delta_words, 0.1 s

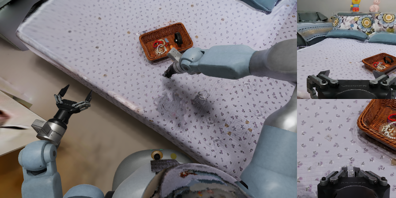R 89 877 453, -31 92 25, 61 -1 80, 15. L -286 662 283, 25 26 93, 97 -3 -25, 104. Camera 926, 0 94 33, 100 0 0

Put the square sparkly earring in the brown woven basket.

R left 2 up 9 tipaway 0 close 15
